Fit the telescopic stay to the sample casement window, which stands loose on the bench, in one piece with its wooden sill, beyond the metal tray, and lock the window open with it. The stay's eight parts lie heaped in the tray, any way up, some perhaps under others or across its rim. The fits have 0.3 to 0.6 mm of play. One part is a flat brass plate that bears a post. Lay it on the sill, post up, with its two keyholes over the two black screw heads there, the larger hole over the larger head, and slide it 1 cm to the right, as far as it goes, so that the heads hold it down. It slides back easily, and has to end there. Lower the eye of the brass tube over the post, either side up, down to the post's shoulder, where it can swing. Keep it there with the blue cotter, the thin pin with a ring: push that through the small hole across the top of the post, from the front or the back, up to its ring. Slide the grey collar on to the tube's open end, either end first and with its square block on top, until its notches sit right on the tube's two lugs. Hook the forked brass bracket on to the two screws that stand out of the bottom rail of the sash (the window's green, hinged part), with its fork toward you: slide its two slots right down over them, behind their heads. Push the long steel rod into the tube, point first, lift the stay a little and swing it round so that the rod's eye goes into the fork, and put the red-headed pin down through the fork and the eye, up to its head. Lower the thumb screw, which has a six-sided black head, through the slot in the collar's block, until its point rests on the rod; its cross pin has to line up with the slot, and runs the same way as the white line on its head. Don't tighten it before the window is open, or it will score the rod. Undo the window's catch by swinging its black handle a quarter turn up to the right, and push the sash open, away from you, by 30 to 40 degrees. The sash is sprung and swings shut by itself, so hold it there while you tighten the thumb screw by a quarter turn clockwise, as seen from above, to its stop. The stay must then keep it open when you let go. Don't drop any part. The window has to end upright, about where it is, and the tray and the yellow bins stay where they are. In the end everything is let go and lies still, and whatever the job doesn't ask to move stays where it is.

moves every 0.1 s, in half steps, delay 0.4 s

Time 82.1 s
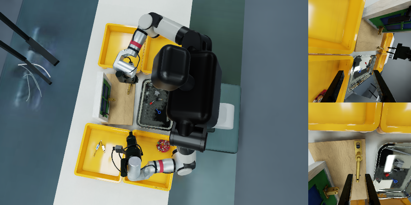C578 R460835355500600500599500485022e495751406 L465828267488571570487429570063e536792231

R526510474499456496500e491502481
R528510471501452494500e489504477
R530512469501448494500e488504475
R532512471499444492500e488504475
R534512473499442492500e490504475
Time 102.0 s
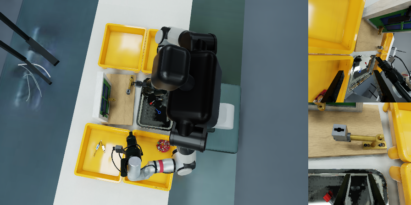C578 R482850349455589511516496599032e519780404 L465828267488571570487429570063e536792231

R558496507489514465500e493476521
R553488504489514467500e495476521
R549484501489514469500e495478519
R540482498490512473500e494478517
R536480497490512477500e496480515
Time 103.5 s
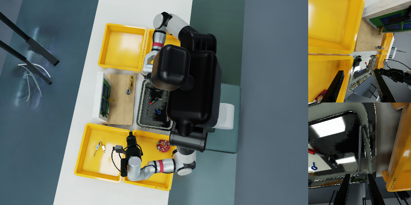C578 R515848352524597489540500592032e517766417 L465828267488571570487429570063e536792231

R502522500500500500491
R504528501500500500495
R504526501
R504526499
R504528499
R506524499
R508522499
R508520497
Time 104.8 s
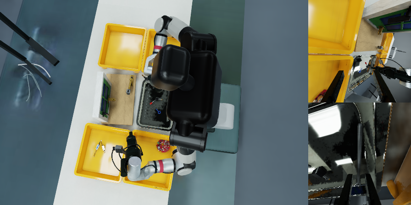C578 R515858352523597489540500592023e519770415 L465828267488571570487429570063e536792231

R504506499
R504504499
R502502500500498500477
R502500498500498500477
R502500498500500500491
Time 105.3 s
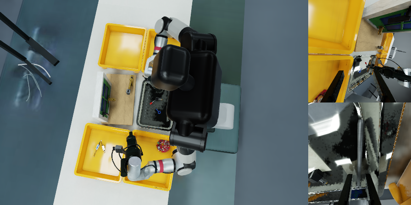C578 R516861352523597489540500592023e519771414 L465828267488571570487429570063e536792231

R500500500500500500494
R500500500500500500494
R500500500500500500494
R500496500
R500490500
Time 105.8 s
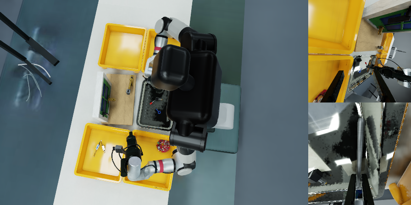C578 R516861351523597489540500592008e519772414 L465828267488571570487429570063e536792231

R500480500
R496474501
R496458501
R496444503
R496440501
R496442501
R496442501
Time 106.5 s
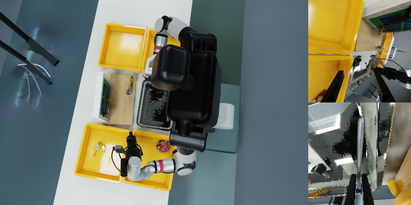C578 R517856351524597489540500592008e518770415 L465828267488571570487429570063e536792231

R496442503
R496466503
R496490501
hold
hold
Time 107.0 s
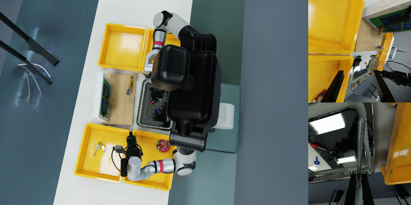C578 R517841351524597489540500592008e516764419 L465828267488571570487429570063e536792231

hold
R490500498502504500493e495502495
R461504486503514504493e488508486
R426506469503528510493e478514473
R396504455504540516493e467518458
R374498442502550516493e460520447
R360490432498560514493e456520436
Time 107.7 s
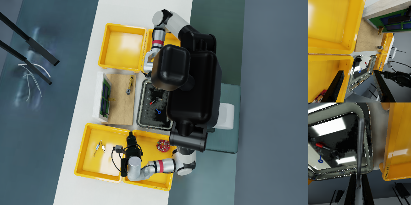C578 R515839351523597490542500591008e514763418 L465828267488571570487429570063e536792231

R357482423496566513493e455518428
R364472419495568509493e456514420
R378466417493570505493e459508417
R395464421490568501493e463504419
R414464426490560498493e470500424
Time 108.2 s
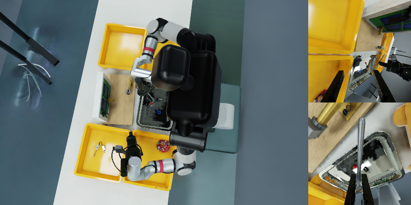C578 R484838337506599485579505562008e506768405 L465828267488571570487429570063e536792231

R433468433489554494493e477498429
R453474444491544491493e483496440
R469482458493532493493e487496455
R482488474495518497493e494496475
R493496491498506498493e499498490
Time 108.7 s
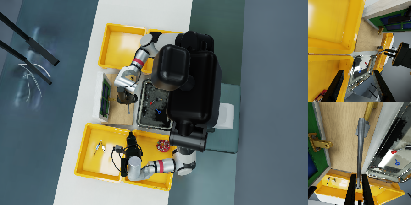C578 R457830317493597479600508503008e496769385 L465828267488571570487429570063e536792231

hold
hold
hold
hold
R499524496502500500493e503504491
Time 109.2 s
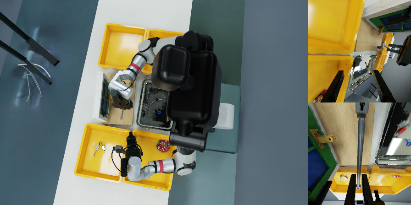C578 R451827309493597476598503483008e494769376 L465828267488571570487429570063e536792231

R499580496503502495493e509514476
R503624504505502495493e513520468
R506606513508502497493e512518474
R505548509e506508487
R502510502
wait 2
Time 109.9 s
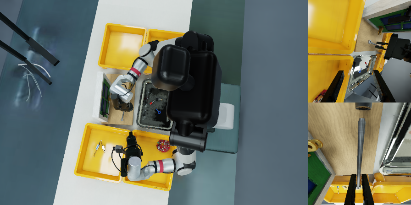C578 R450843309494597478598501482008e495771372 L465828267488571570487429570063e536792231

hold
R501500504
R501500506
R501502508
R501502508
R501500508498500500493
R501500508
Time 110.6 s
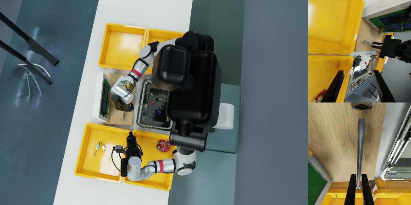C578 R451847310495598479598501482008e496772371 L465828267488571570487429570063e536792231

R501502508e494490513
R501500504e491488509
R497498507
R499498504
R499500506
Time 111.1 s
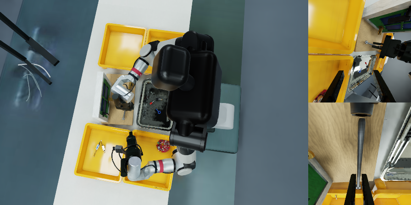C578 R452847311495597478598501482008e497772373 L465828267488571570487429570063e536792231

R499500506
R501500506
R501500506
R501502508
R501502508
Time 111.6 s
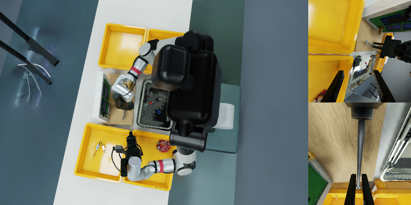C578 R451847312494597478598502482008e496771374 L465828267488571570487429570063e536792231

R501500506
R501500506e493490509
R501500508e494490511
R499500508
R501500506
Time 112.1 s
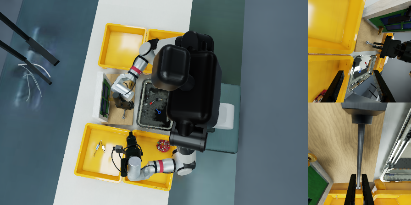C578 R451847313494597478598502482008e496771376 L465828267488571570487429570063e536792231

R501500508
R501500508
R501500506
R501502504
R501502504
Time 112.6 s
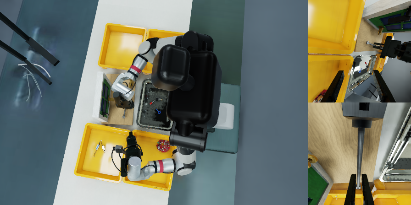C578 R452847314494597478598502482008e495770377 L465828267488571570487429570063e536792231

hold
R502500514
R504500526
R503500522
R505498519
R506498523
R503500520
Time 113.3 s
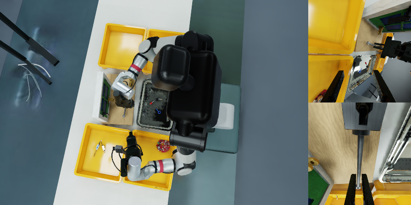C578 R452847316494597478598502482008e495770379 L465828267488571570487429570063e536792231

R503498520
R504498524500498502493
R503500520
R503498520
R504498526
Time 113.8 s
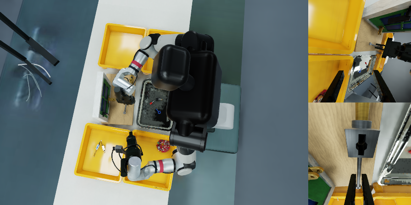C578 R453847321494597478598502482008e497770385 L465828267488571570487429570063e536792231

R501500520
R503498518
R504498524502500500493
R503498520
R503498518
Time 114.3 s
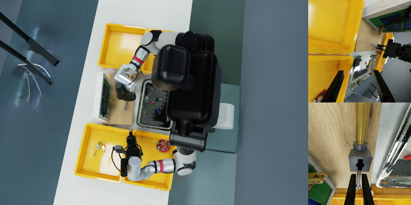C578 R454846327494597478598502483008e498770390 L465828267488571570487429570063e536792231

R504498524
R501498522
R491498509498510500493
R483498505498518502493
R488500502500510502493
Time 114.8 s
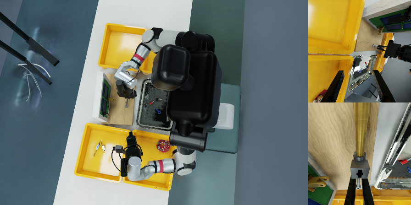C578 R455846332494598479599502483008e499769393 L465828267488571570487429570063e536792231

R490500501500508500493
R486498502498514500493
R486498502498514502493
R488500500500512502493
R488500500500510502493
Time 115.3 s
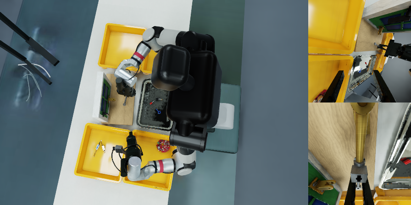C578 R453846335492598480597503474008e500769395 L465828267488571570487429570063e536792231

R490498500498510500493
R492498501498508500493
R492498501500508500493
R490498501500508502493
R492498501500508502493
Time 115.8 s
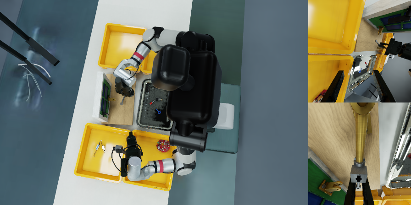C578 R450846336489597481593504464008e500770395 L465828267488571570487429570063e536792231

R492498499498506500493
R494500499498506500493
R494498499
R494498499500504502493
R494498499500506502493
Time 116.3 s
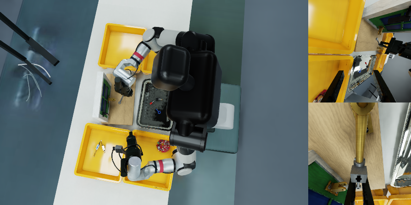C578 R448846337487597481590504457008e500770395 L465828267488571570487429570063e536792231

R494498499
R496498499498504500493
R494498501
R494500501500506500493
R494500501500506500493
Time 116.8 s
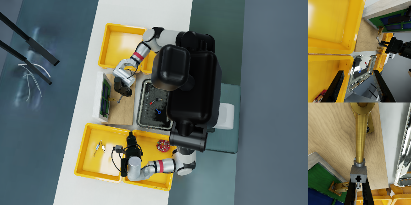C578 R447846337485597482588505453008e500770394 L465828267488571570487429570063e536792231

R494500501500504500493
R496498501
R498496498
R498496498
R498496498
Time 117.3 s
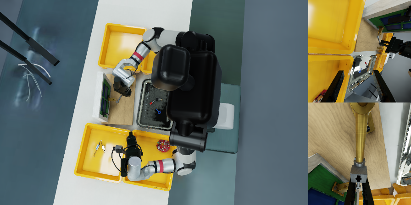C578 R446846338485597482586505449008e500770394 L465828267488571570487429570063e536792231

R498496498
R498496498
R498496498
hold
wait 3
R498500500500502502493
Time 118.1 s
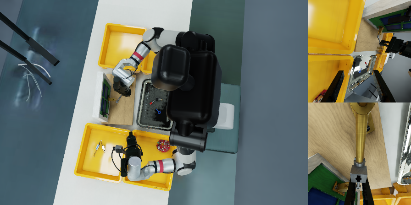C578 R446845338484597482586504449008e500770394 L465828267488571570487429570063e536792231

hold
R498502502500502502493
R496502503501504504493
hold
R498502502502502500493
R498502502502504500493
R498500502
R498500500500504500493
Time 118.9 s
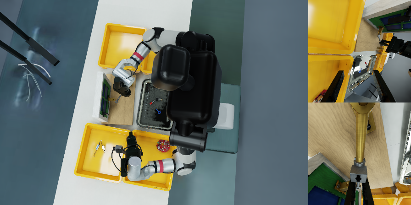C578 R445845338482597483584506447008e500770394 L465828267488571570487429570063e536792231

R496500501
hold
R496500501500504500493
R496500501500506500493
R494500503
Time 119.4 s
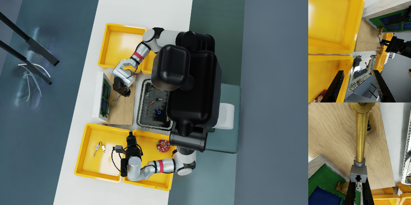C578 R444845338482597484583506445008e500770394 L465828267488571570487429570063e536792231

R496500501500504502493
R496500501
R496500501500504500493
hold
R496500501500506500493
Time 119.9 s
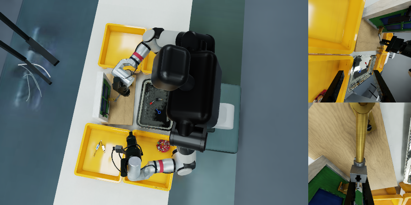C578 R444845339482597485581506442008e500770394 L465828267488571570487429570063e536792231

R496498501500506500493
R496498501
R494500503500504502493
R492500503500506502493
R494500503
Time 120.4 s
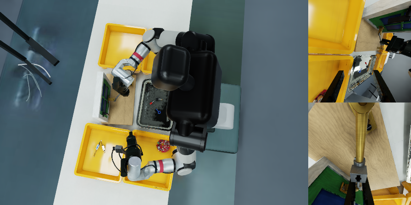C578 R443845339481597485579506439008e500770393 L465828267488571570487429570063e536792231

R494498503
R496498503
R496498503
R494500503
R494500503
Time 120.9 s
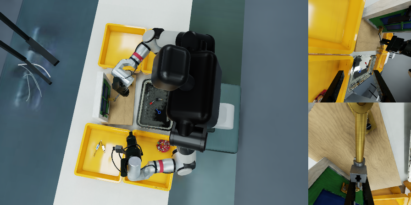C578 R443846339481597486578506437008e500770393 L465828267488571570487429570063e536792231

R496500503
hold
R500500500
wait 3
R500500502495502497494
R498500502493502495494
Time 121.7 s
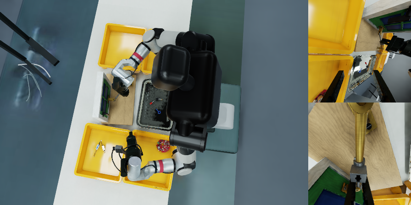C578 R442846340480597486577507437008e500771393 L465828267488571570487429570063e536792231

R499502504491504493494
R500502502495502495494
hold
R504500497
R504500497
R504500497
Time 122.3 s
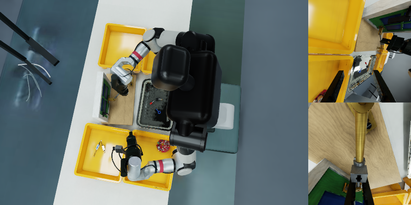C578 R442845340483597482576501435008e500770394 L465828267488571570487429570063e536792231

R504500497
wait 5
R502500500500498498493
R502500498499496496493
hold
hold
hold
hold
R500500500500500500514
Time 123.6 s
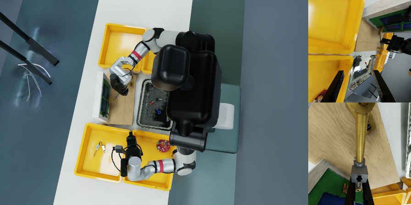C578 R442845340485597482577500436008e500770393 L465828267488571570487429570063e536792231

R500500500500500500509
R502494502500500500505
R503488504
R503468508
R506454511
R503452510500500500540
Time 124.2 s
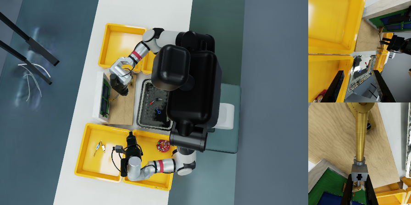C578 R442845340485597481577500436017e500770393 L465828267488571570487429570063e536792231

R503458508500500500540
R501478504500500500532
R501496504500500500513
R501502504
R501502504
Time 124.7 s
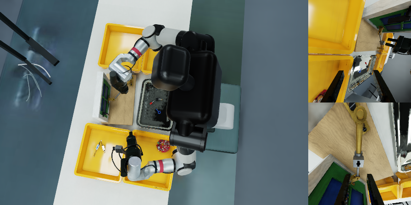C578 R443836341486597481577499436040e499767397 L465828267488571570487429570063e536792231

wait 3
R503504504e504504501
R505512509501500506500e513512508
R511522519504498512500e529522518
R518532528504494514500e544530526
R523534533503494518500e557536532
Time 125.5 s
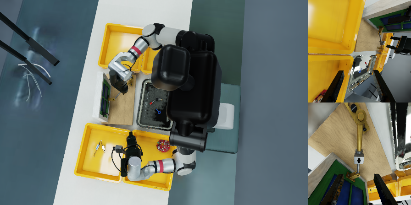C578 R443834341485597481577499437063e500767399 L465828267488571570487429570063e536792231

R530532538504494524500e572538538
R537526541504492528500e587536541
R543516542506490529500e595532540
R545504544507490531500e603524539
R549490541507490531500e609516536
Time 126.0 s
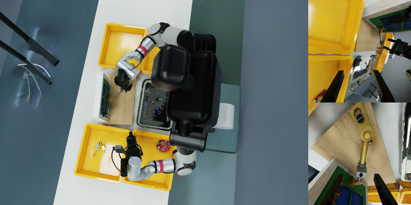C578 R447840348473595483579512440063e510773404 L465828267488571570487429570063e536792231

R551476541511490533500e610506532
R552462537511490533500e607496528
R551450531511490531500e603486525
R548442525512490528500e594480520
R543440518512490526500e583476516
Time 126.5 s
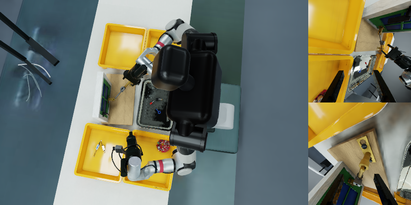C578 R457841359447584485576540449063e536779414 L465828267488571570487429570063e536792231

R537442515510490523500e573474511
R532450509509492519500e558474509
R523460507506496515500e539480506
R515476504503498508500e523488503
R505492503e510496500
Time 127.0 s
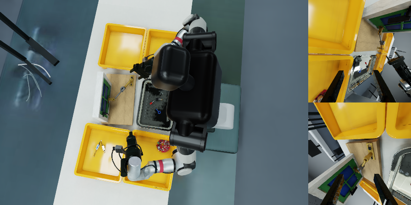C578 R469826365427567487566565462063e559775419 L465828267488571570487429570063e536792231

hold
hold
hold
hold
R498500500500498502500e498498502
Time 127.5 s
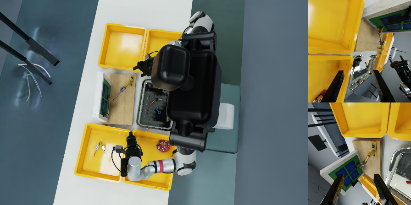C578 R473819366422561487562572467063e567771421 L465828267488571570487429570063e536792231

R496502501503494504500e495492509
R492504503507488505500e492486513
R488506502509480507500e487480520
R486508504509474509500e484474525
R487510508512470510500e480468529
R490512512516468512500e476462530
R494514513516462512500e474458530
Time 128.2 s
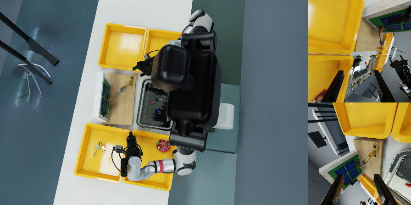C578 R471820367421559484561574473063e566769423 L465828267488571570487429570063e536792231

R500516516515460508500e474454530
R504518526519458507500e472450530
R511516531519456505500e472446529
R518516540518458501500e473444524
R523512545516460500500e475444522
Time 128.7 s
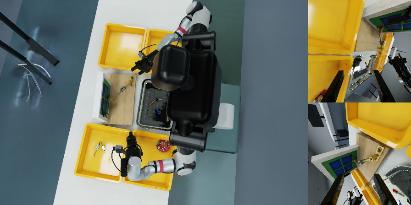C578 R469823368423554466558582501063e561760430 L465828267488571570487429570063e536792231

R526510549516460498500e476446518
R526506555517462495500e476446514
R529502556515468494500e479448511
R530500554513472494500e483454509
R528496548511476492500e485460506
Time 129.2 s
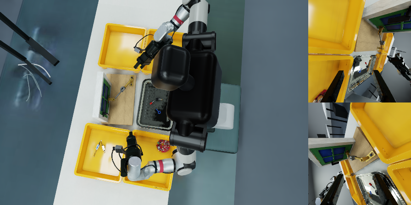C578 R474827377439559447548581535063e555746436 L465828267488571570487429570063e536792231

R520494541509480493500e488466504
R515494532507486495500e492476501
R511496519504492497500e496484501
R505498507e498492500
hold
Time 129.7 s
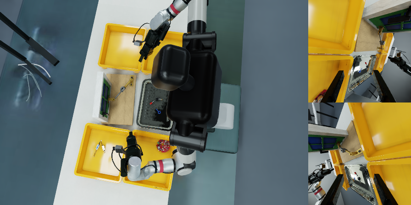C578 R481827390458568440540573556063e550735439 L465828267488571570487429570063e536792231

hold
hold
hold
hold
hold
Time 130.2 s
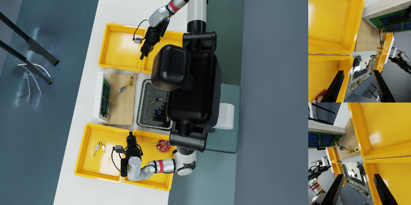C578 R483826393462570440538571559063e549732439 L465828267488571570487429570063e536792231

L501500504e500502502
L502504516499498496500e497502505
L505512532500498488500e491504509
L507518545499498482500e482506513
L508520555499498478500e478508515
L514522567498500474500e474508518
L519526574494500473500e471508521
L522528580492500471500e469508525
L527526583487498470500e468508527
L531526582484498472500e466506529
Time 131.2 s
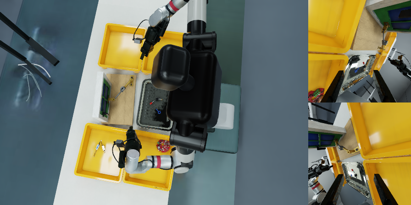C578 R483826393462570440538571559063e549732439 L466832277497573568474433570063e532793234

L534526580482498474500e466506531
L538526575478498475500e466504531
L539524571475498480500e464502532
L540522565473496484500e468502531
L539522557472496488500e470500531
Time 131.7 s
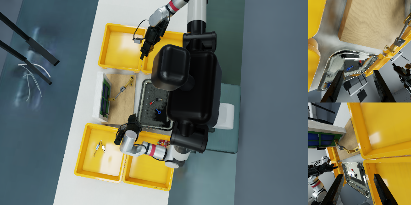C578 R483826393462570440538571559063e549732439 L474840298516579560455452575063e524795240

L535520547473496494500e470498529
L532518540473496498500e474498528
L527518532474494500500e476498528
L524516527476494502500e478496526
L519514521481496505500e481496521
